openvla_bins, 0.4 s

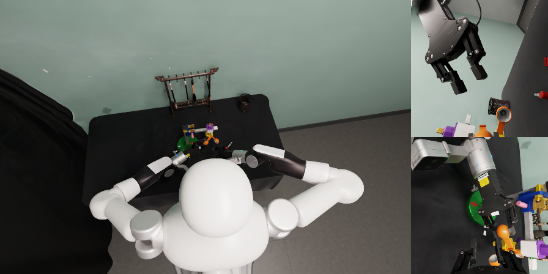R 49 85 1134, -70 -4 71, -18 -96 -23, 29. L -3 30 1208, 83 -52 21, 15 57 81, 31. Camera 1267, -2 -43 -90

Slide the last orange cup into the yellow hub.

110 132 154 119 70 188 109 114 121 142 170 112 131 0
